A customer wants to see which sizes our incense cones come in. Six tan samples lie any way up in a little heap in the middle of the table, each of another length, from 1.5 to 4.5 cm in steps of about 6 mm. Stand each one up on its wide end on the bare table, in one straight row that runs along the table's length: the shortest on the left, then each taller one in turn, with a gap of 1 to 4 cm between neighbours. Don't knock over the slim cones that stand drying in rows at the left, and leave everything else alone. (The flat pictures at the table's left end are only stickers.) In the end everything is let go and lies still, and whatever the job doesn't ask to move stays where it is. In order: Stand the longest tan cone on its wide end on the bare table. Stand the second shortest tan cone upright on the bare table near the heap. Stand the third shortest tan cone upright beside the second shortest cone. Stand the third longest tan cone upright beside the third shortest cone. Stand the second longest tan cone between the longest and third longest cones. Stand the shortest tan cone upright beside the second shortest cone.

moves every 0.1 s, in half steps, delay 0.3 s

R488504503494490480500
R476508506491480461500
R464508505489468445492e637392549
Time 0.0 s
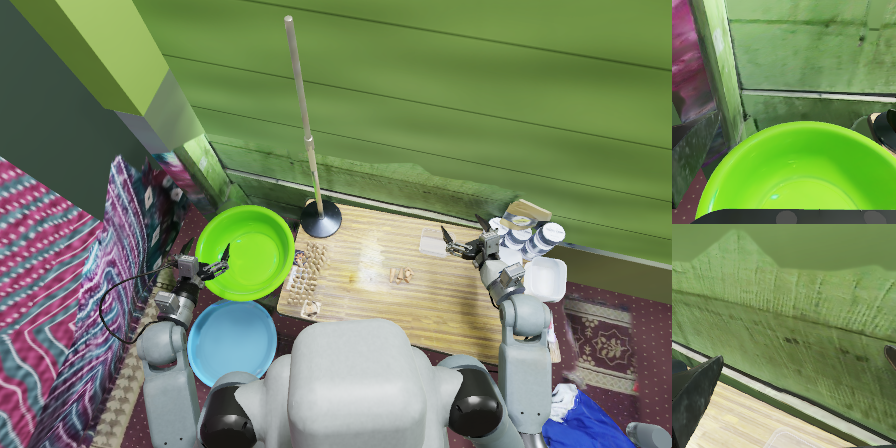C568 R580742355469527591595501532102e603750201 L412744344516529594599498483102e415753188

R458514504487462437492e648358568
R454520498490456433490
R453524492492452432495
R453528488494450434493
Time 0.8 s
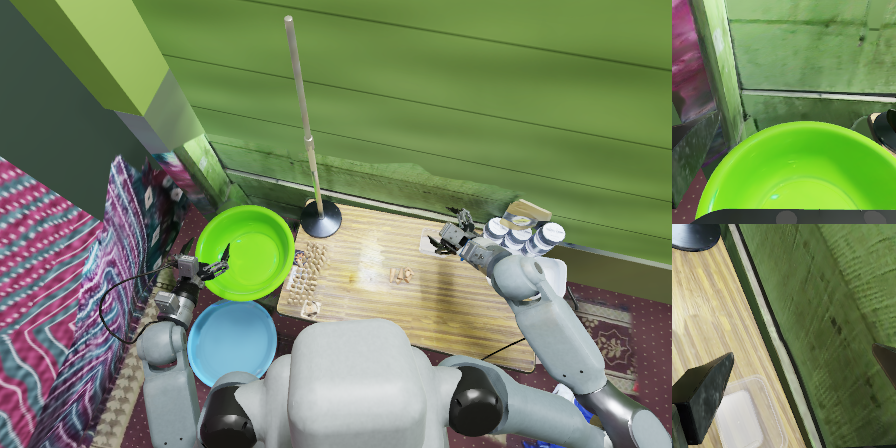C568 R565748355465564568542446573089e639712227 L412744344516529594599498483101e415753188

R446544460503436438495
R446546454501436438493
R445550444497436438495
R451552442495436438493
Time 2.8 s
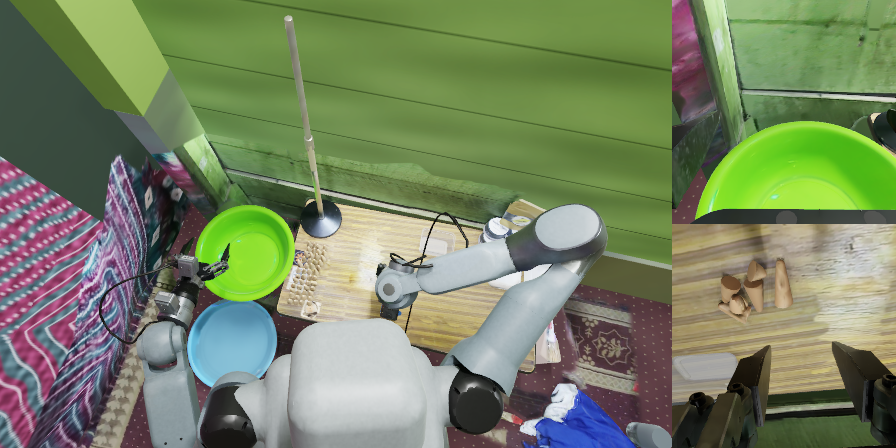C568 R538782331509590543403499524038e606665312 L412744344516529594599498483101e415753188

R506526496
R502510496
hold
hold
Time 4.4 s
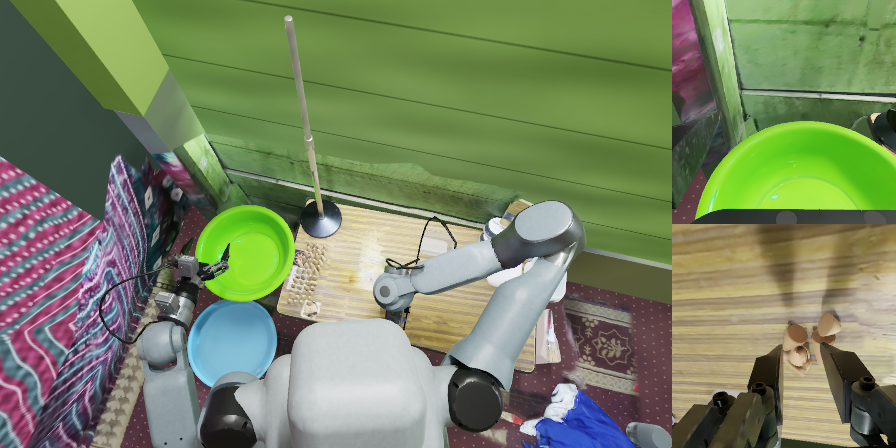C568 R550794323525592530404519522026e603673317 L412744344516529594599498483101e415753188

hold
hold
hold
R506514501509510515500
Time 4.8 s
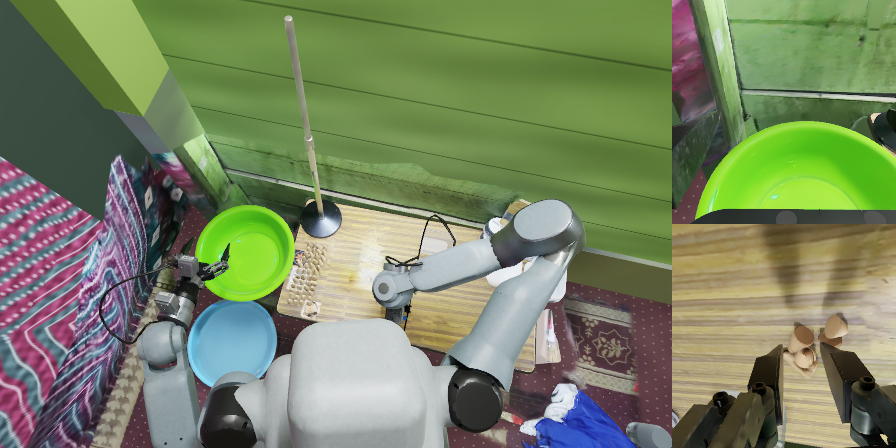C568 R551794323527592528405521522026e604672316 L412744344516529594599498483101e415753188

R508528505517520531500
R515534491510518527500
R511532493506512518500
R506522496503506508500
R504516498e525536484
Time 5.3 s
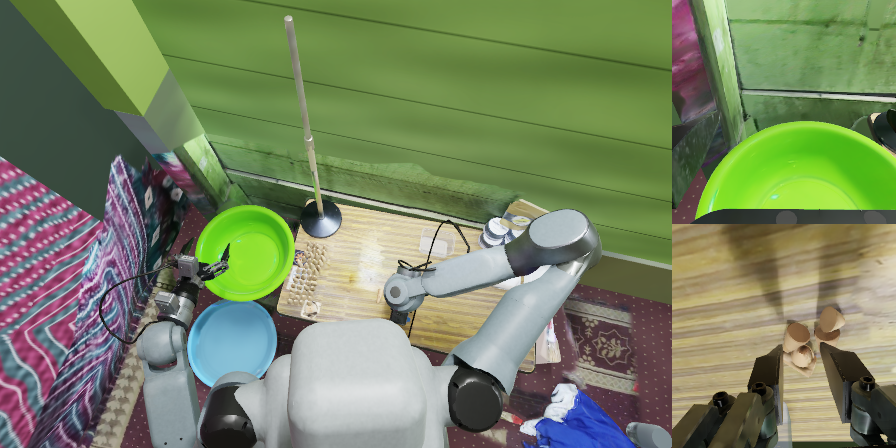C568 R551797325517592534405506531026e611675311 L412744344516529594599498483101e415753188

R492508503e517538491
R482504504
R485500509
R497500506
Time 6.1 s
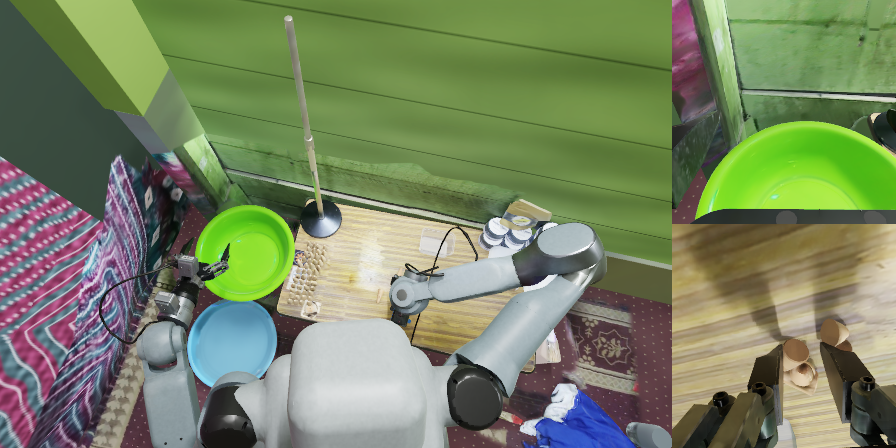C568 R551801326513593536406500535026e617683307 L412744344516529594599498483101e415753188

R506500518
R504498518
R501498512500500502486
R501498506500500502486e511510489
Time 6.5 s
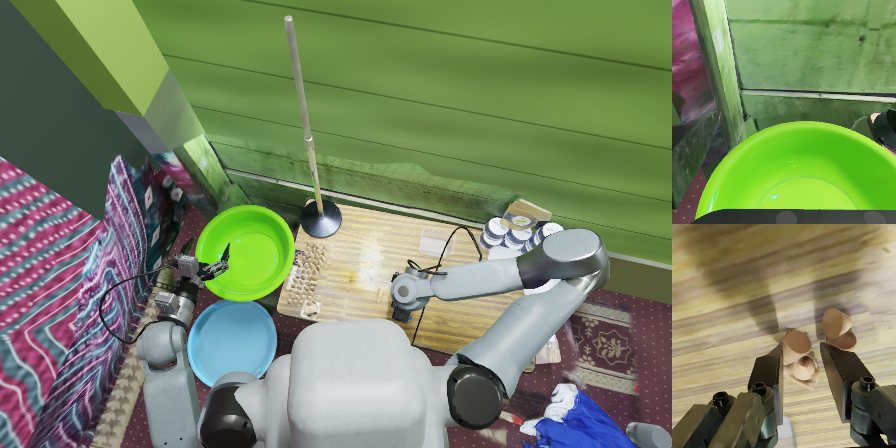C568 R552801328513593535406500535026e620685305 L412744344516529594599498483101e415753188

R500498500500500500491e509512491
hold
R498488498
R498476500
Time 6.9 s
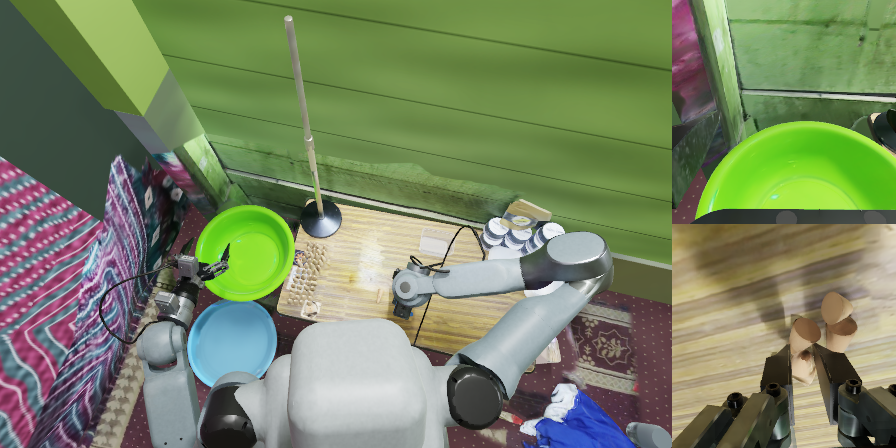C568 R552801330513593535406500535015e621685304 L412744344516529594599498483101e415753188

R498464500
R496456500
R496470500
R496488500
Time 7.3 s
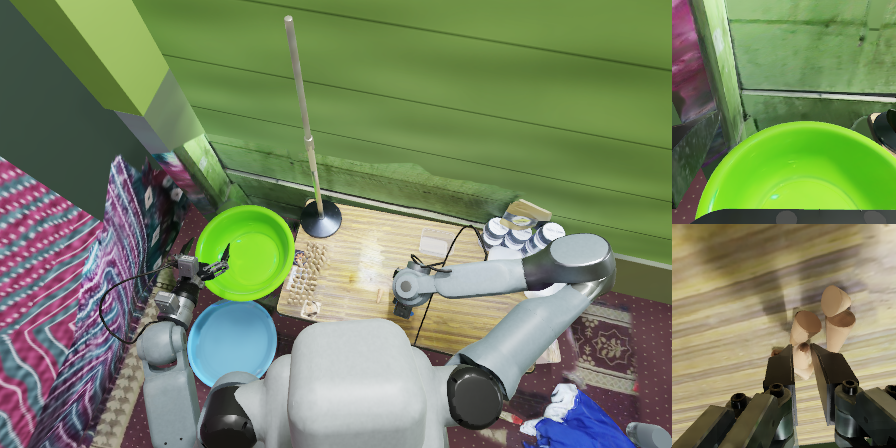C568 R553798330513593535406500535013e622685303 L412744344516529594599498483101e415753188

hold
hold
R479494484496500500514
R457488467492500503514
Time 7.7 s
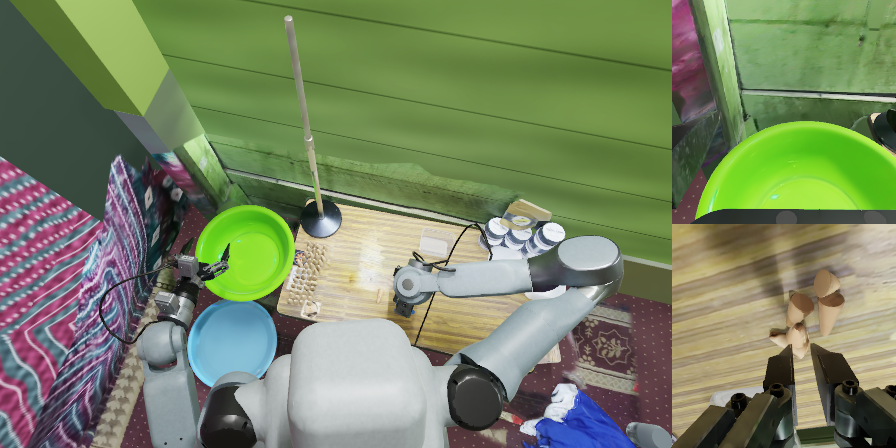C568 R552794330513593535406500535013e623683301 L412744344516529594599498483101e415753188

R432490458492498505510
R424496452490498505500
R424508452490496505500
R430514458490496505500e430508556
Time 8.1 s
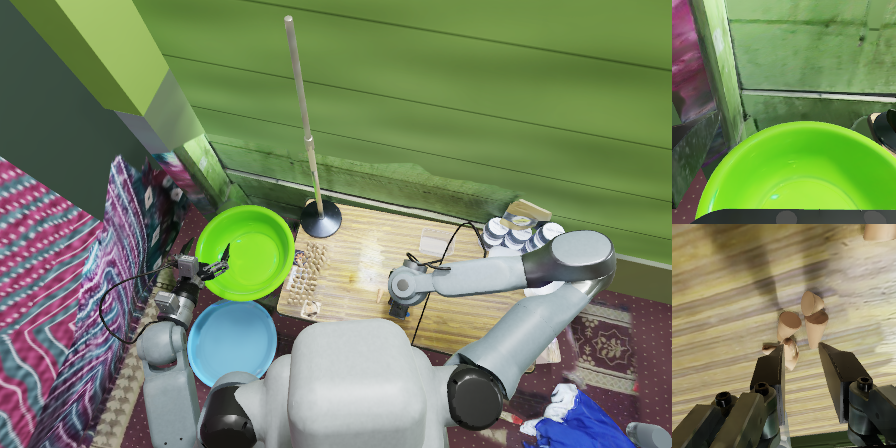C568 R547793326512594532407500536025e619683305 L412744344516529594599498483101e415753188

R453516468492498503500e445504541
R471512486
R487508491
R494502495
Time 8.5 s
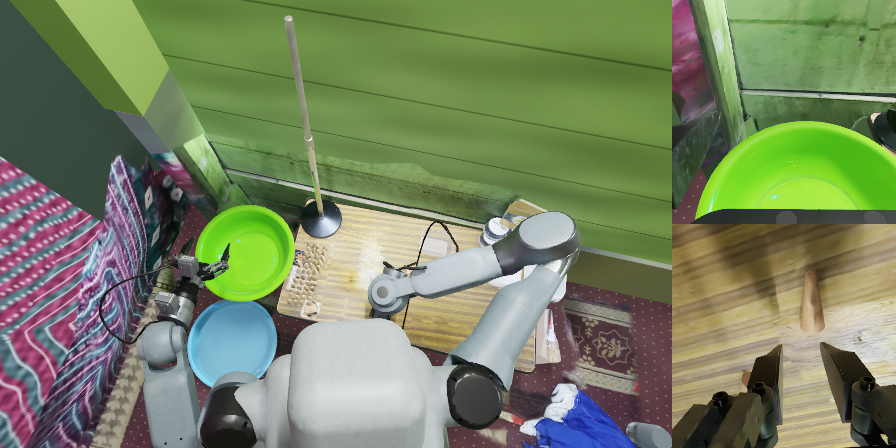C568 R533794317509596525406500534026e607685316 L412744344516529594599498483101e415753188

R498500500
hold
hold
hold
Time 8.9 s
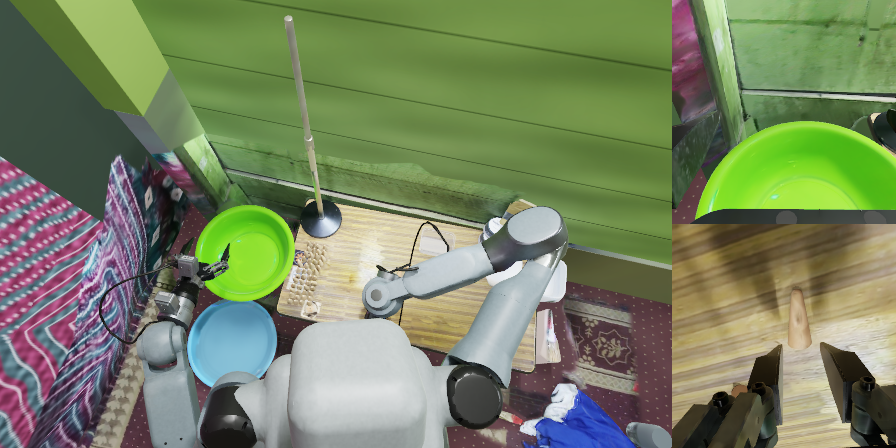C568 R530795315509596525406500534026e603686319 L412744344516529594599498483101e415753188

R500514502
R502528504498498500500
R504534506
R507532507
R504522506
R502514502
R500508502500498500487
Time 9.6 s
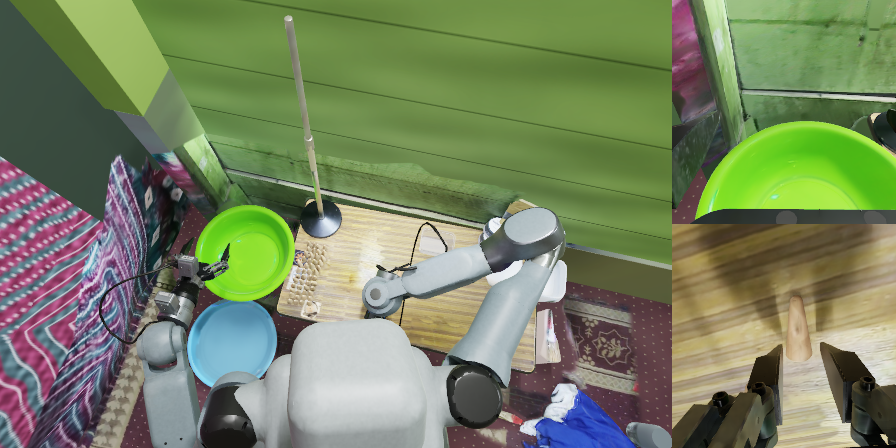C568 R530800316508597524406500533026e603688319 L412744344516529594599498483101e415753188

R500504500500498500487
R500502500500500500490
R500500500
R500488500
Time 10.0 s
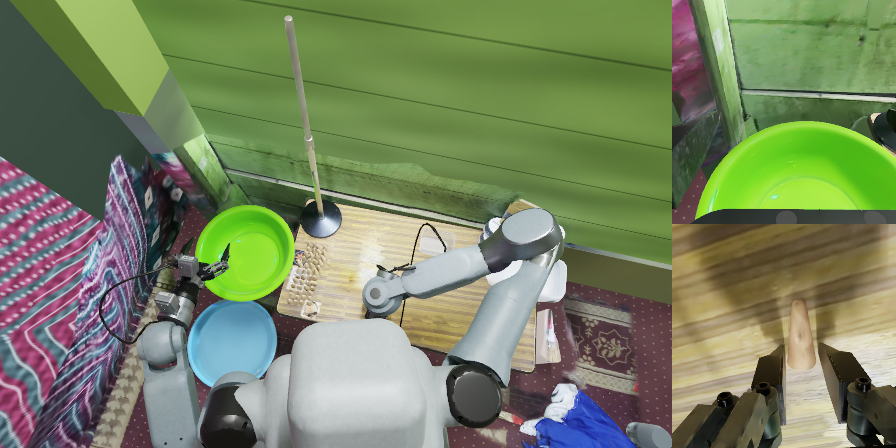C568 R530803317508597524406500533020e603690319 L412744344516529594599498483101e415753188

R500476500
R498462500
R498456500
R498472502
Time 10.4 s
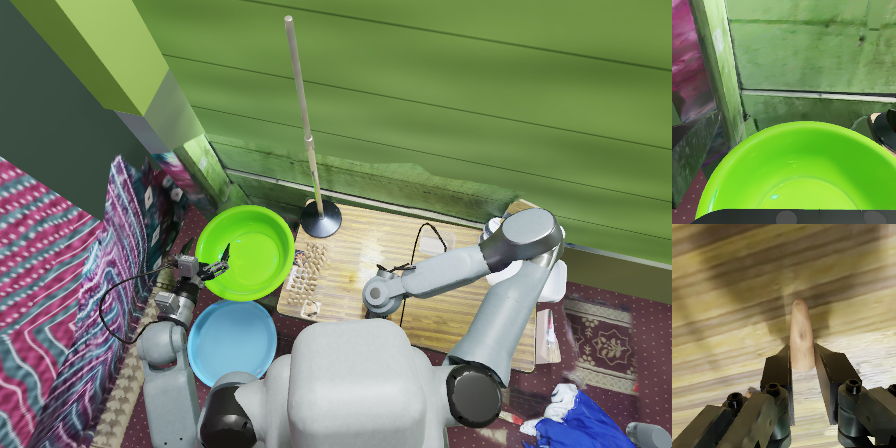C568 R531801317509597524406500533016e603689319 L412744344516529594599498483101e415753188

R498490502
hold
hold
R516492505501512516495
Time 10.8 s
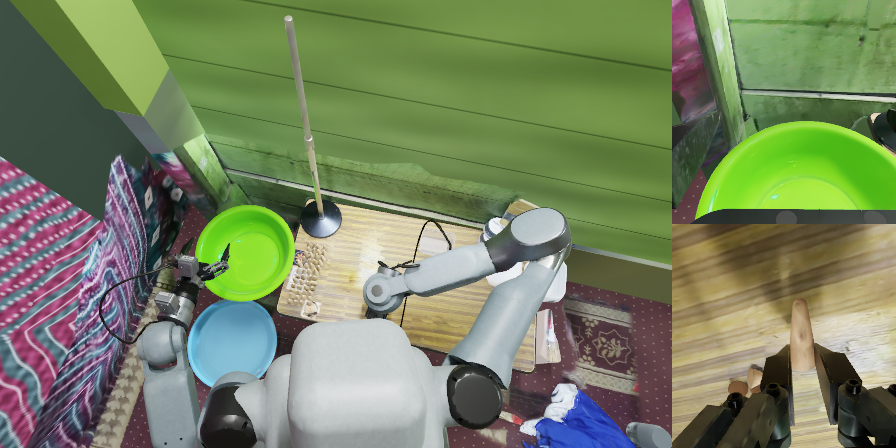C568 R531795317509597524406500533016e606685317 L412744344516529594599498483101e415753188

R533484513501526532506
R553482514498540542500
R559482511496548549500
R567484504492554551500
R570488498488556551500
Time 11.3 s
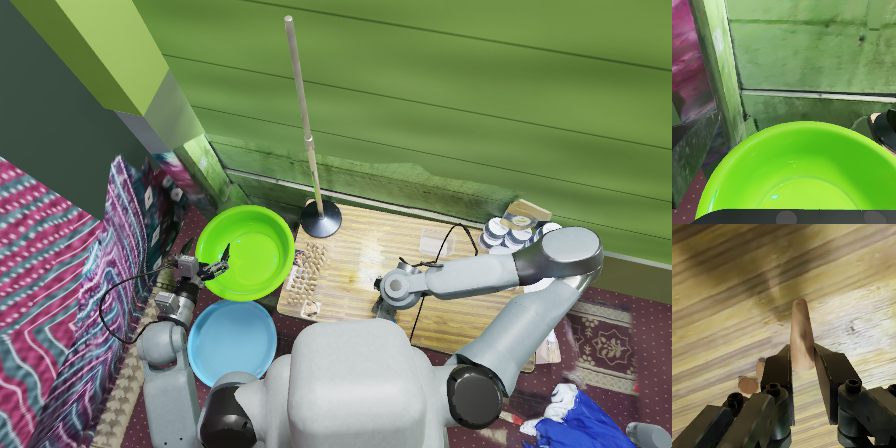C568 R535793319496597524412485545016e621687301 L412744344516529594599498483101e415753188

R572494494486554551500
R576498492484552550500
R577506483480550550500
R575510480478546552500
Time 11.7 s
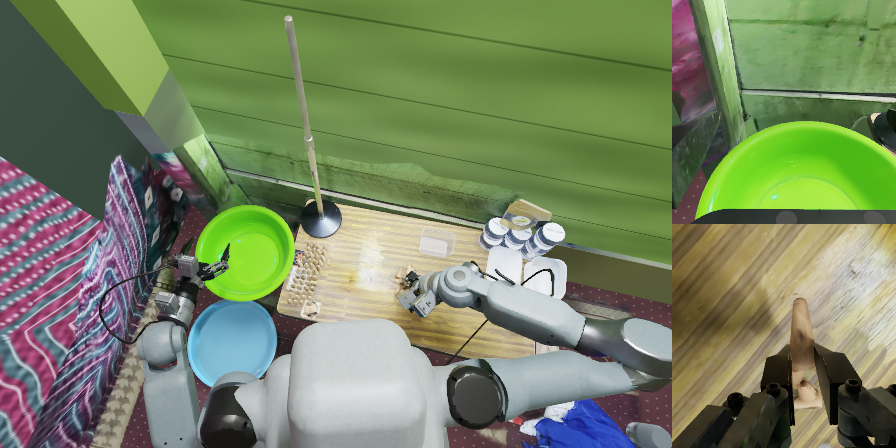C568 R547790319468592524445462574016e642691255 L412744344516529594599498483101e415753188

R574516474476540550500
R574518470476536550500
R569520466474530550500
R567526462474524550500
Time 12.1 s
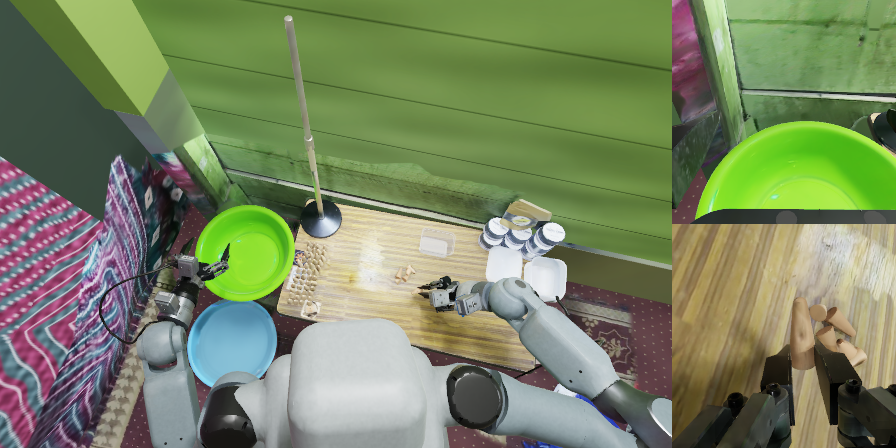C568 R559789315442577525488461591016e641693223 L412744344516529594599498483101e415753188

R563530461474520550500
R560532455474516548500
R553540459477510540500e512530551
R545548462480506530500e494582499
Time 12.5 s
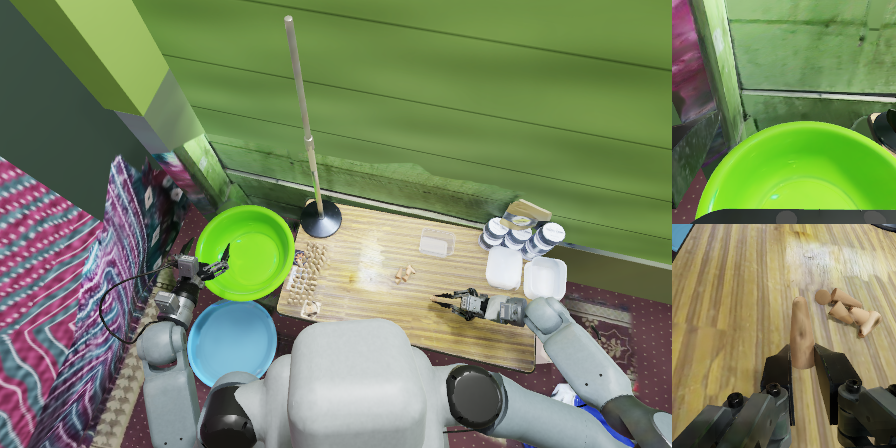C568 R570790308420553527518478596016e639694218 L412744344516529594599498483101e415753188

R527542482489504517500
R512536501499504508500
R504522504e486546479
R502514502e481544467
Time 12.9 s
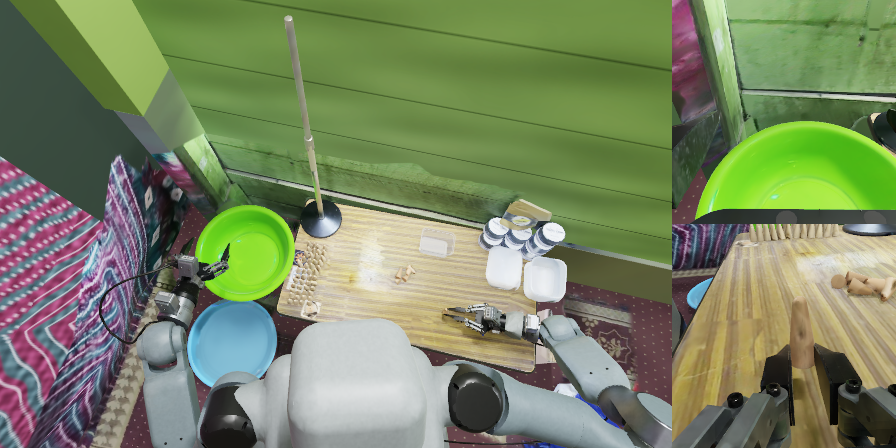C568 R578796300409533526527499596016e640701224 L412744344516529594599498483101e415753188

R502508504
R504508506
R504508500e482536471
R504508498e477542464
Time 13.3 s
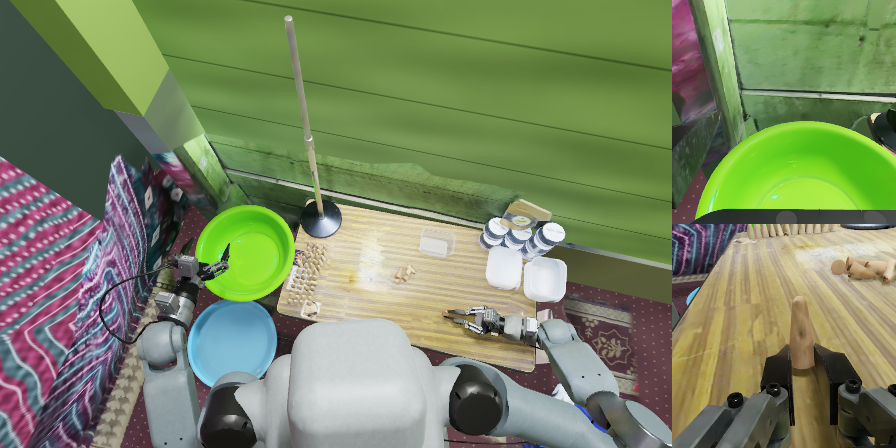C568 R579800300409530527528500596016e638710220 L412744344516529594599498483101e415753188

R504504502500502498514
R504504500498500498511
R502500500498500500507e491514489
Re491514489
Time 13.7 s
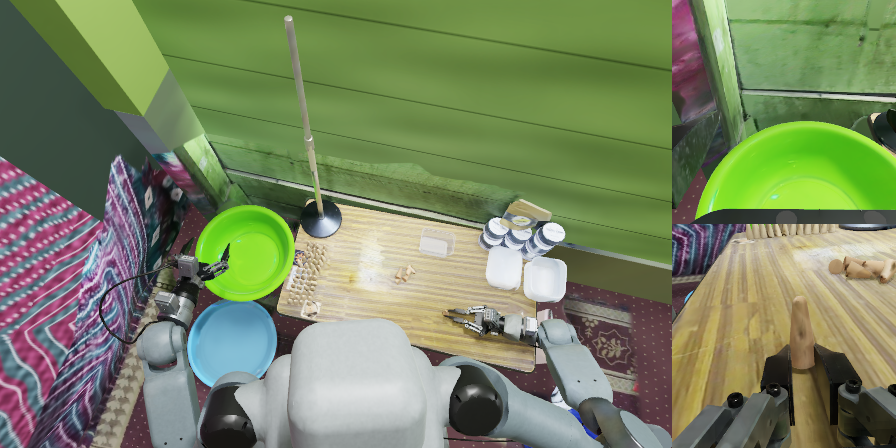C568 R579801300409530527528500596017e635716216 L412744344516529594599498483101e415753188

hold
hold
hold
hold
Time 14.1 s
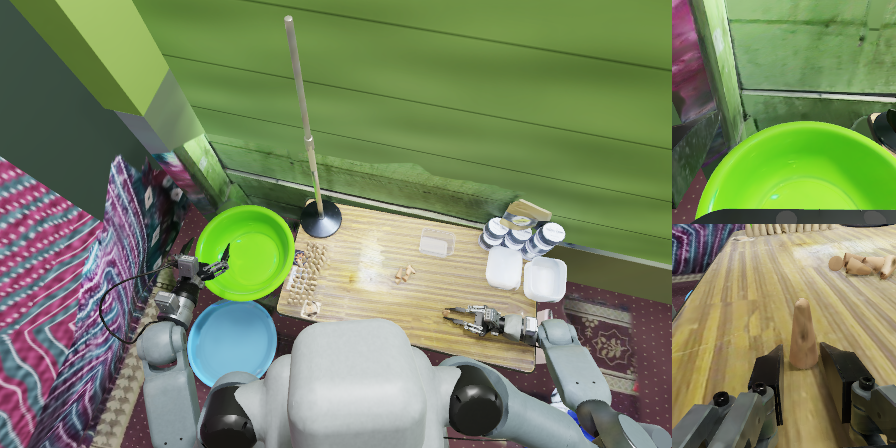C568 R579801300409531527528501596026e634717215 L412744344516529594599498483101e415753188

hold
hold
hold
hold
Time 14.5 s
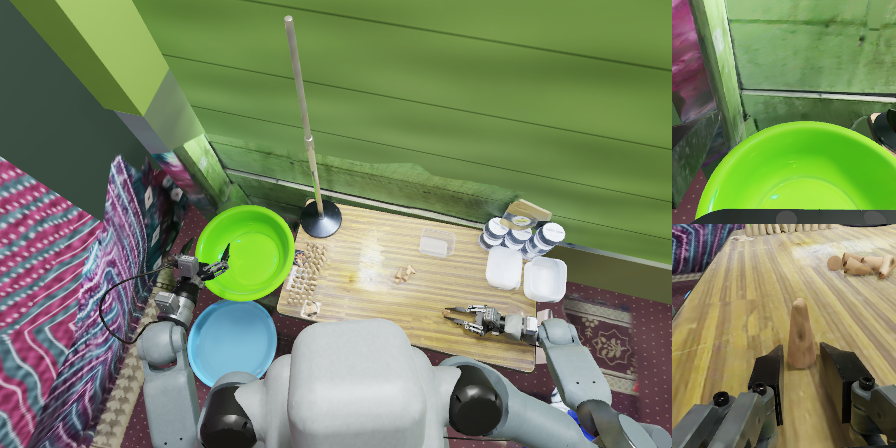C568 R580801300409531527528501596026e634717215 L412744344516529594599498483101e415753188

R508492497
R516484495
R524468494
R525454492e496478476
R510446501505496490500e493472468
R497446510510494481500
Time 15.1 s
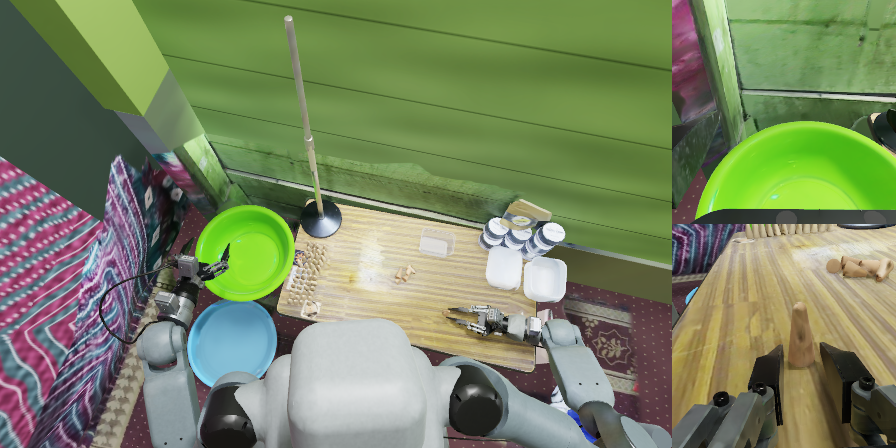C568 R582799300409531527528501596026e634716214 L412744344516529594599498483101e415753188

R478456522515488469500
R466476529519484458500
R457480534520478454500
R455484536522476452500
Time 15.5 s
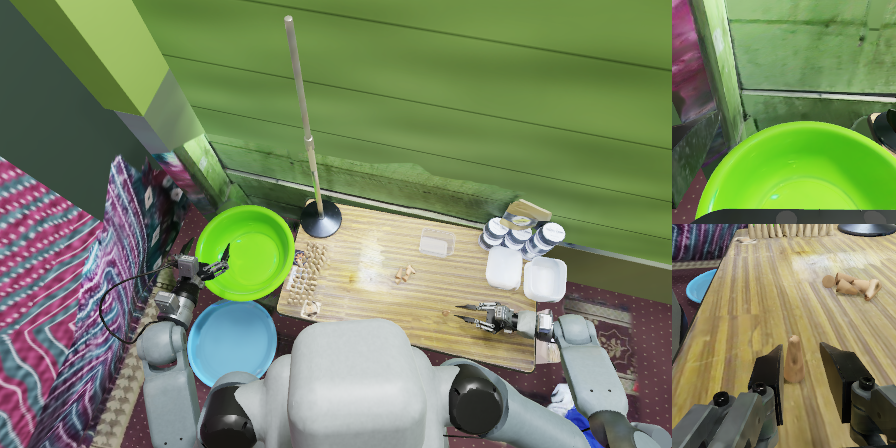C568 R584791300412540525525494597026e633711209 L412744344516529594599498483101e415753188

R453488536520472452500
R449488536516468452500
R449490536514466453500
R451492536512464455500
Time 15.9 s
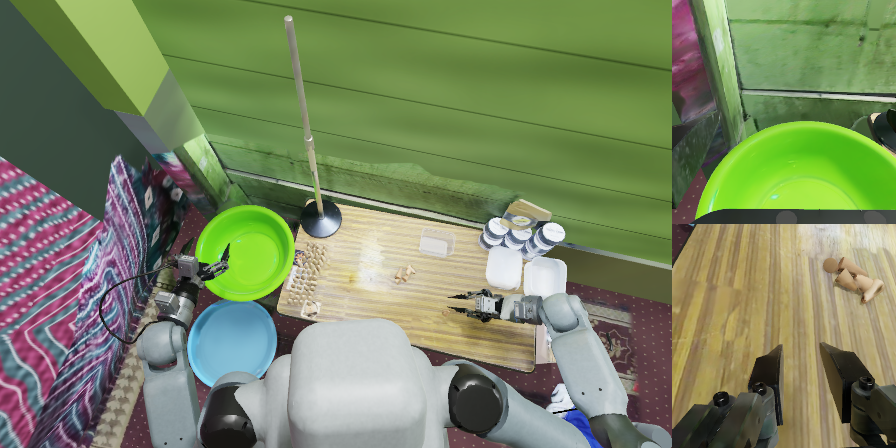C568 R579790307428567520505476597026e634707208 L412744344516529594599498483101e415753188

R451496532508462455500
R453498532506460455500
R452502530502458456500
R456506528498458456500
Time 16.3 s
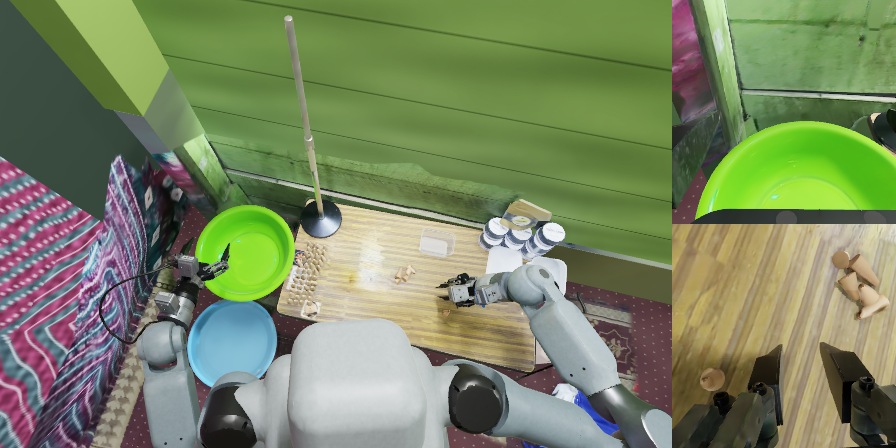C568 R571789315453587513474472592026e640701225 L412744344516529594599498483101e415753188

R458508528494456456500
R462512527490456457500
R464514531488458457500
R465514535486458457500
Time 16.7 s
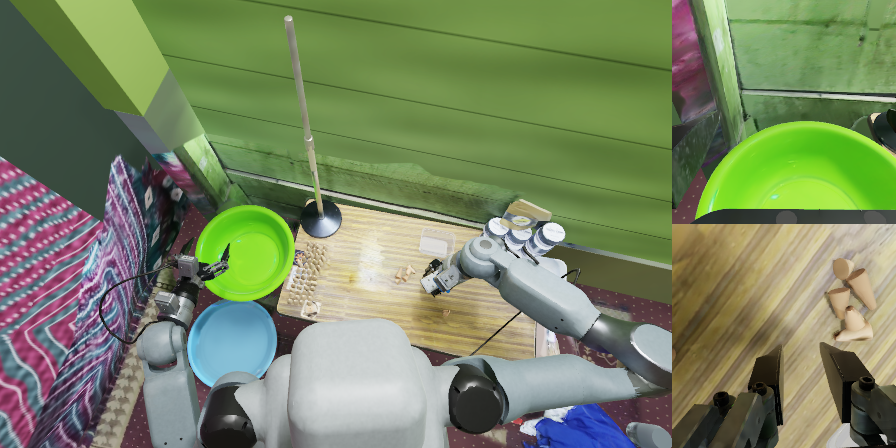C568 R563790323481598504441485580026e640687262 L412744344516529594599498483101e415753188

R467514535485462461500
R469516535483464463500
R476512526486474475500e379472587
R482510520491484485500e406470554
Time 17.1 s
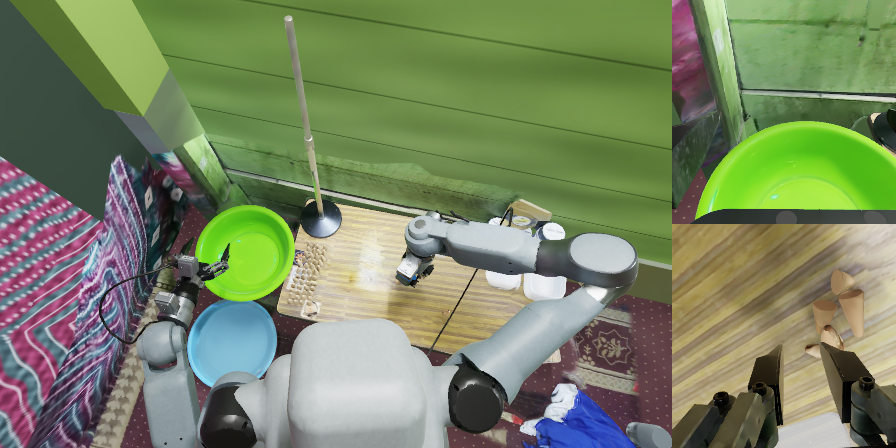C568 R556792329513599494420514558026e620674301 L412744344516529594599498483101e415753188

R501504512497494490500
R502502504
R504502498
hold
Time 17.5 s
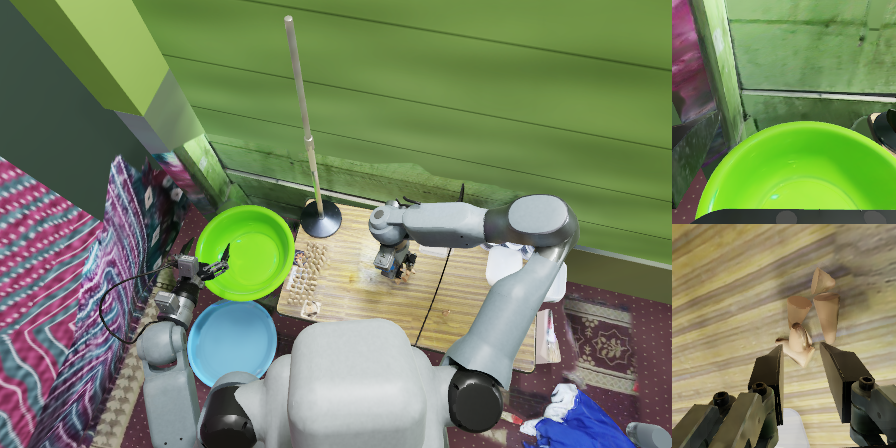C568 R551795333530595489415531542026e599669319 L412744344516529594599498483101e415753188

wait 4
R504514496508482497500
R507526491518466496500
R506530479514468497500
R508530481508476497500e481492508
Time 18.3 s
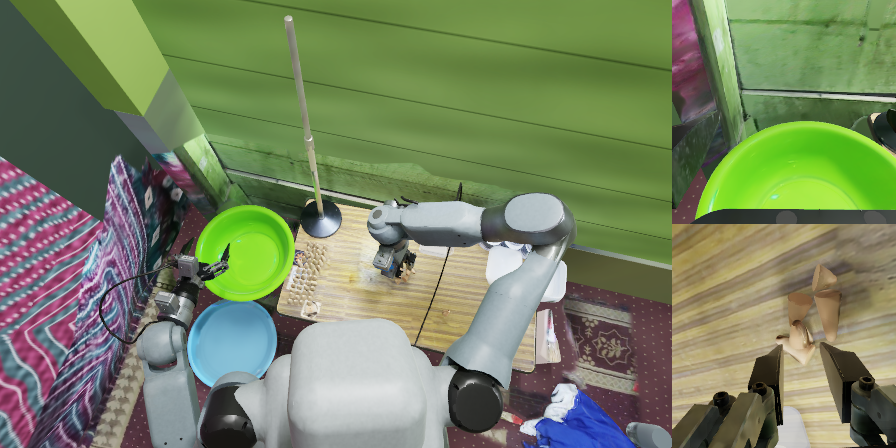C568 R552795334531595492414532541026e597669319 L412744344516529594599498483101e415753188

R507522489502488500500e484494505
R507512493
R502506500500500500486
R500504500500500500486
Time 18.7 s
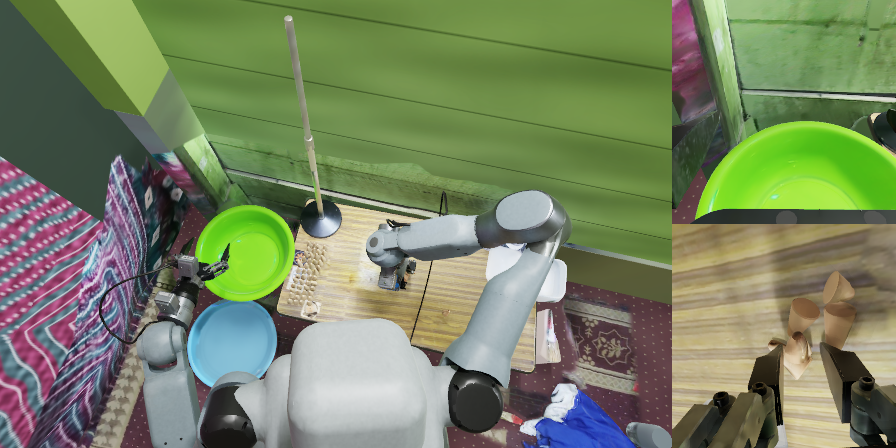C568 R553801332533594506408530527026e594668321 L412744344516529594599498483101e415753188

R500500502500500500491
hold
R500488502
R500476500
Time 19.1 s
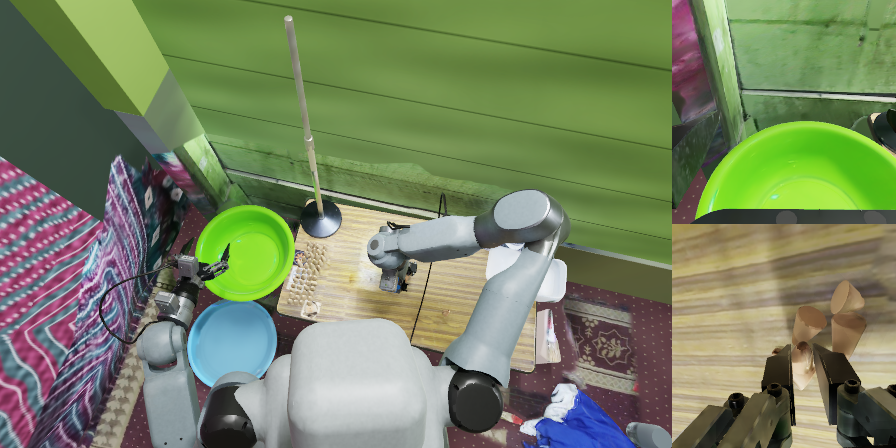C568 R554802332533594506408531526015e594668321 L412744344516529594599498483101e415753188

R498464500
R496458498
R498472500
R498490500e498484496
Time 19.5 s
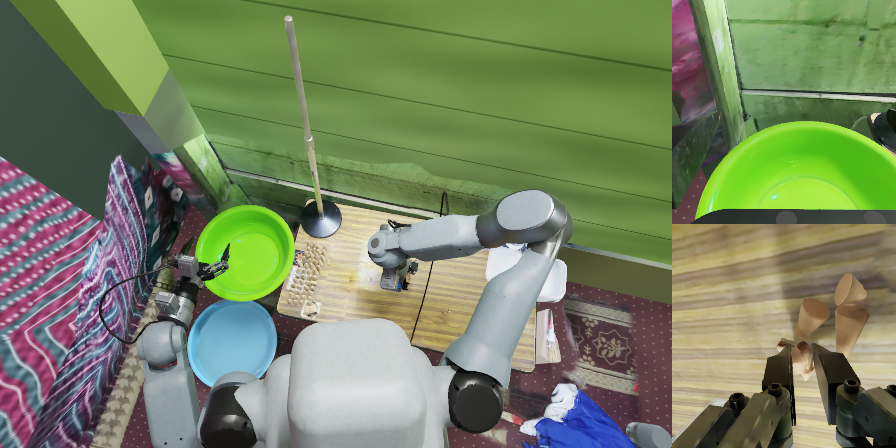C568 R554799332534594506409531526015e594666320 L412744344516529594599498483101e415753188

Re494490499
hold
hold
hold
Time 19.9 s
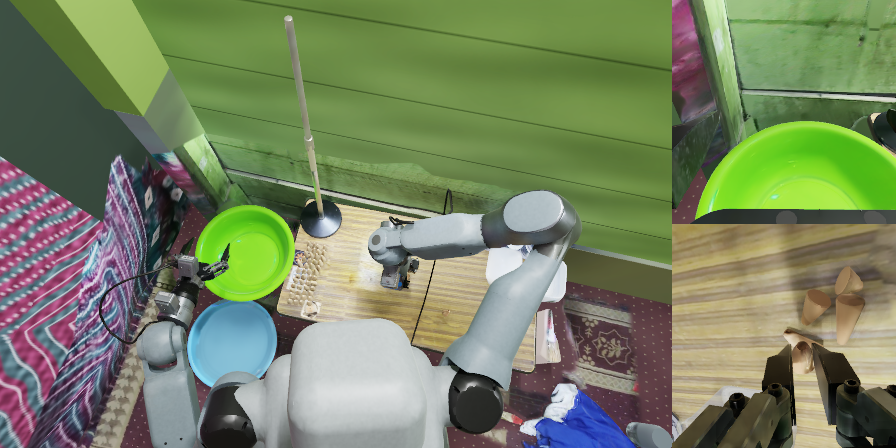C568 R554795332533594506409530527015e596662318 L412744344516529594599498483101e415753188

hold
R491496489501512514495
R482492479501526530495
R478490472499538540495
R473490468498544544506
R473492466492544545500
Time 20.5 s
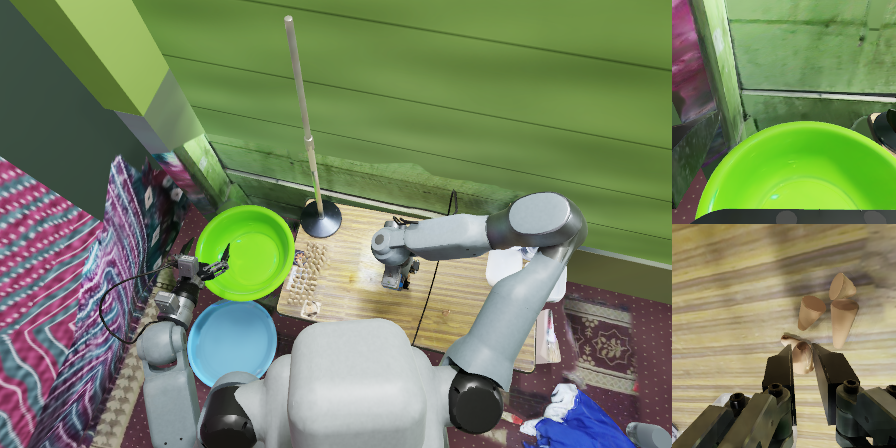C568 R553795330527596504408524532014e600663315 L412744344516529594599498483101e415753188

R473494468490544545500
R475498470486546543500
R475500466482546544500
R477506468477544542500
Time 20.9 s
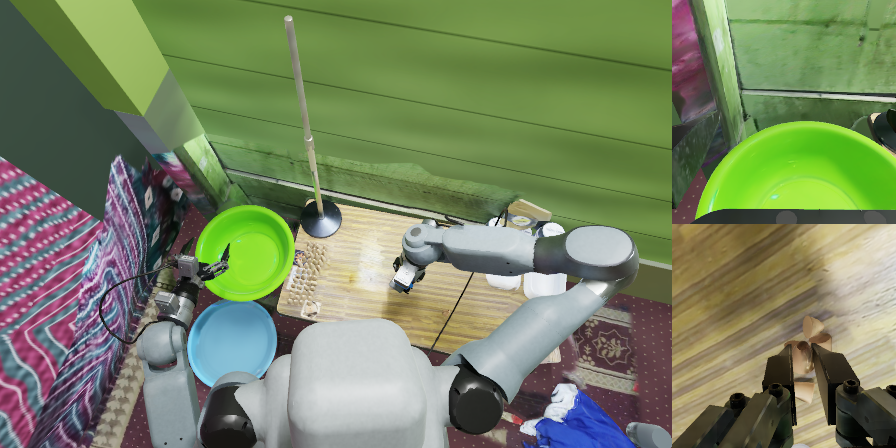C568 R547793324495600497419498559014e622669298 L412744344516529594599498483101e415753188

R479510468473544540500
R481514469469542539500
R481516469467540537500
R488526475468534531500
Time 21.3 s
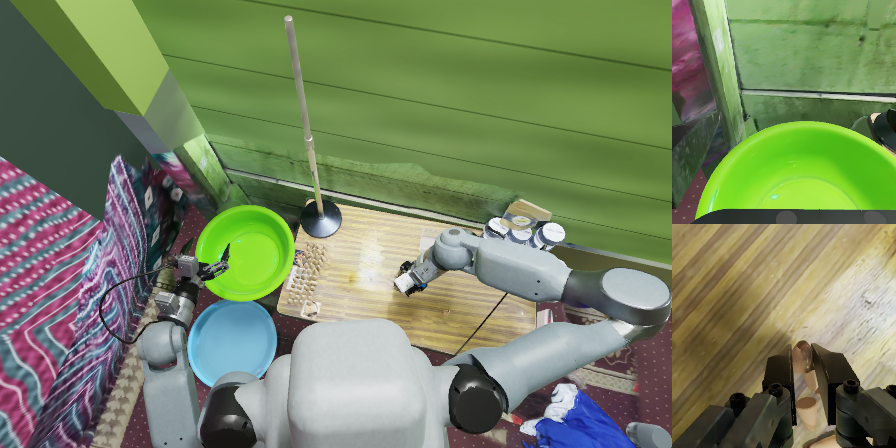C568 R540792317461592490445486582014e635679280 L412744344516529594599498483101e415753188

R492534477472526524500
R499538486483516513500
R503538494492508505500
R504526498
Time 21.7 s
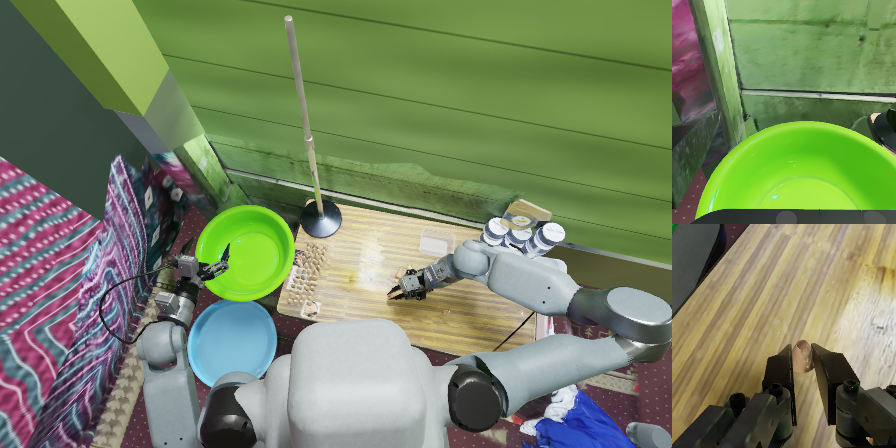C568 R535795311435575484471495596014e639686273 L412744344516529594599498483101e415753188

R504518498
R504512500
R504512500
R504510502
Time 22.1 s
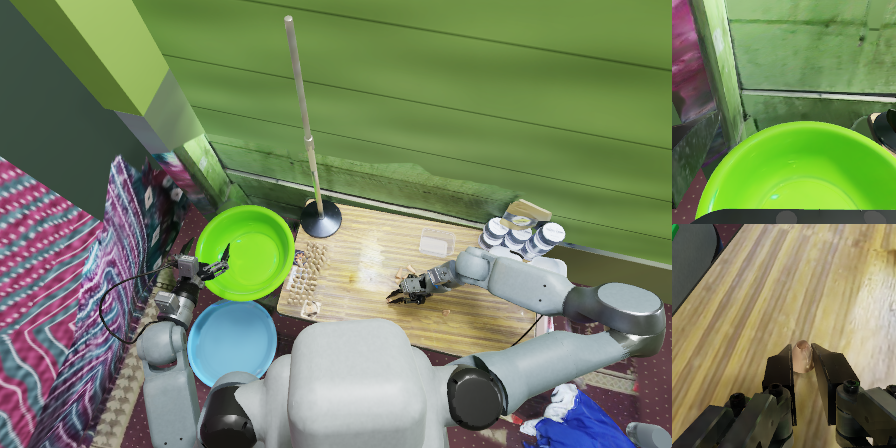C568 R535801309431571484476499597014e638688275 L412744344516529594599498483101e415753188

R504506500
R504506500500500498514
R504506500500500498513
R504504500500500500509
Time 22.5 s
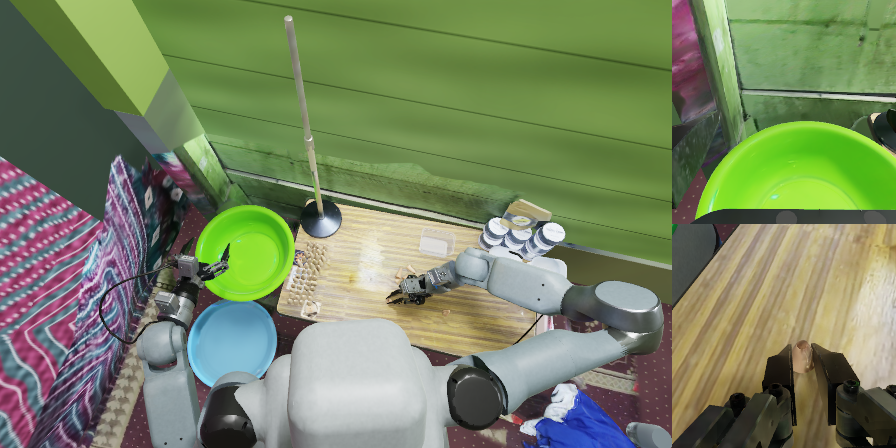C568 R535802309431570484476499597014e638688276 L412744344516529594599498483101e415753188

R504504502
hold
hold
hold
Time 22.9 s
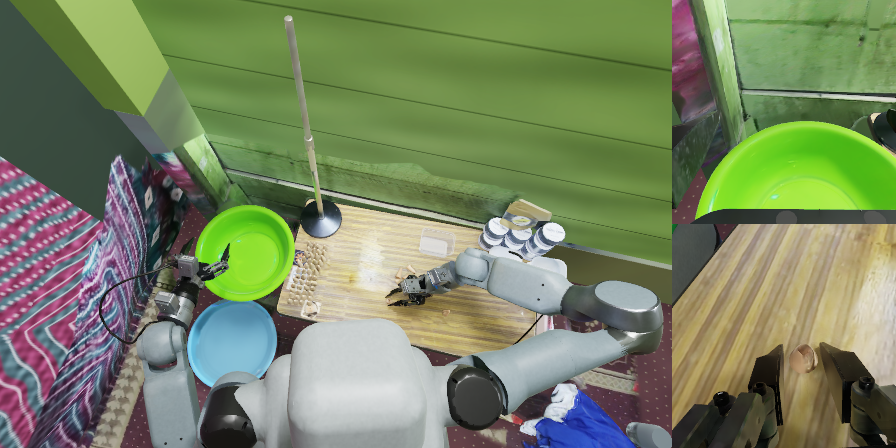C568 R535802309431571484476499597026e638688276 L412744344516529594599498483101e415753188

hold
R504490502
R510480503
R517468507506494498500
R517462509512486497500
R511466513530470495500
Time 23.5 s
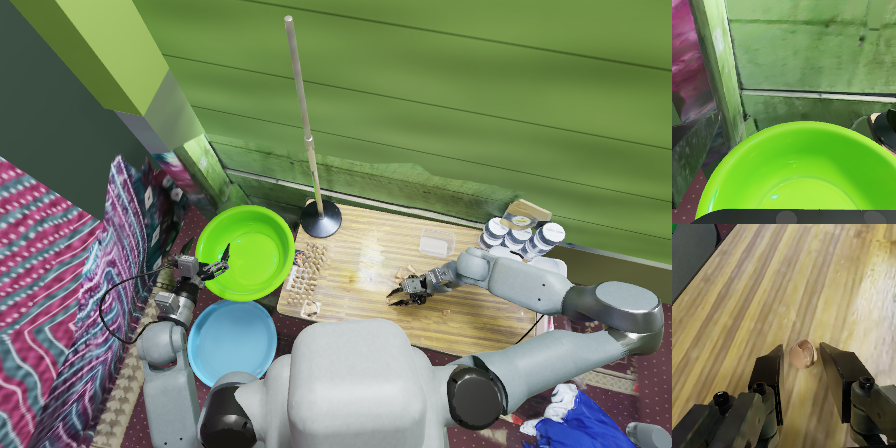C568 R536801309431571483476500597026e638688275 L412744344516529594599498483101e415753188

R511474517544454492500
R505478514547442492500
R503482516549436492500
R503486516547432492500
